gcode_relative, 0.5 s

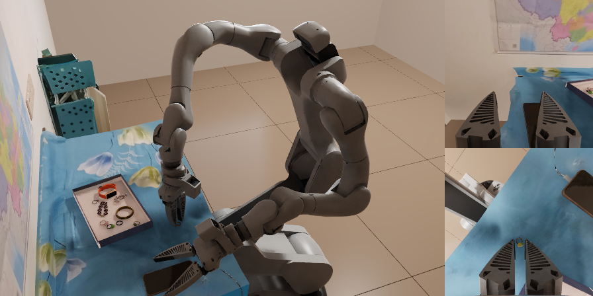R 317 58 22, 0 0 -100, 77 64 1, 27. L 423 336 96, 93 0 -38, 0 -100 0, 119. Base. Camera 525 1131 1060, -27 -78 -56, -95 33 0

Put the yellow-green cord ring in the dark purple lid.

T1 G91 G1 X0.4 Y1.0 Z-3.4 A-0.5 B-0.1 C-0.4 S27.5
